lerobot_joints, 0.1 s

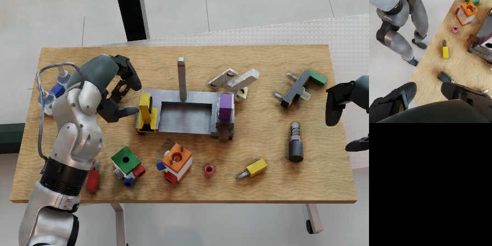R joints -53 -98 54 -7 24 -4 20, 276 -213 238, -22 45 -87, 88 47 2, 35, tips -27 56 124, -25 97 122, -53 37 50. L joints -43 30 -16 5 30 40 -34, 376 111 180, -2 -70 -72, 100 -5 2, 38, tips 20 57 120, 22 102 118, 49 35 46. Camera 1 3 803, 46 3 -89, 1 -100 -3
{"right_j1.pos": -52.8, "right_j2.pos": -98.3, "right_j3.pos": 53.9, "right_j4.pos": -7.0, "right_j5.pos": 24.5, "right_j6.pos": -4.3, "right_j7.pos": 19.6, "right_grip.pos": 37, "right_thumb_x.pos": -27.0, "right_thumb_y.pos": 55.6, "right_thumb_z.pos": 124.4, "right_index_x.pos": -24.9, "right_index_y.pos": 97.0, "right_index_z.pos": 121.5, "right_middle_x.pos": -52.5, "right_middle_y.pos": 37.0, "right_middle_z.pos": 50.2, "left_j1.pos": -42.7, "left_j2.pos": 30.2, "left_j3.pos": -15.6, "left_j4.pos": 5.0, "left_j5.pos": 29.7, "left_j6.pos": 40.1, "left_j7.pos": -34.2, "left_grip.pos": 40, "left_thumb_x.pos": 20.1, "left_thumb_y.pos": 57.3, "left_thumb_z.pos": 120.0, "left_index_x.pos": 22.0, "left_index_y.pos": 102.2, "left_index_z.pos": 117.6, "left_middle_x.pos": 49.1, "left_middle_y.pos": 34.7, "left_middle_z.pos": 46.5}

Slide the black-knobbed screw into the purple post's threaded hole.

{"right_j1.pos": -47.5, "right_j2.pos": -102.8, "right_j3.pos": 55.9, "right_j4.pos": -18.9, "right_j5.pos": 8.5, "right_j6.pos": -5.0, "right_j7.pos": 0.5, "right_grip.pos": 44, "right_thumb_x.pos": -26.9, "right_thumb_y.pos": 56.3, "right_thumb_z.pos": 124.3, "right_index_x.pos": -24.8, "right_index_y.pos": 96.5, "right_index_z.pos": 121.4, "right_middle_x.pos": -52.5, "right_middle_y.pos": 37.0, "right_middle_z.pos": 50.2, "left_j1.pos": -40.0, "left_j2.pos": 40.1, "left_j3.pos": -9.7, "left_j4.pos": 5.4, "left_j5.pos": 23.4, "left_j6.pos": 30.1, "left_j7.pos": -41.7, "left_grip.pos": 48, "left_thumb_x.pos": 20.2, "left_thumb_y.pos": 57.0, "left_thumb_z.pos": 120.1, "left_index_x.pos": 22.0, "left_index_y.pos": 102.2, "left_index_z.pos": 117.6, "left_middle_x.pos": 49.1, "left_middle_y.pos": 34.7, "left_middle_z.pos": 46.4}
